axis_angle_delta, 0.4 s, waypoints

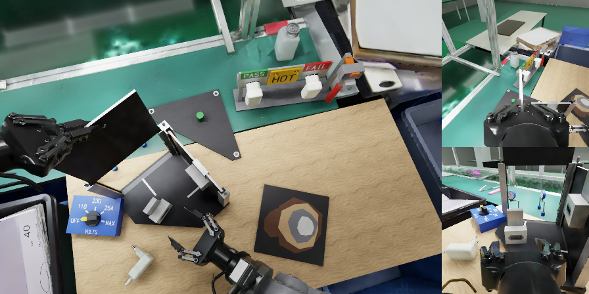R 361 222 65, 31 85 -42, 94 -34 0, 73. L 476 342 349, 63 -45 -63, -57 -82 1, 5. Camera 363 114 768, 28 7 -96, 23 -97 0

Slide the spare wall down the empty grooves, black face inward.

right position: 0.0 0.0 0.0; rotation: -0.02 0.67 0.75 0.1; gripper: 7.4
left position: 0.0 0.1 -0.7; rotation: 0.49 0.87 -0.08 0.2; gripper: 0.2
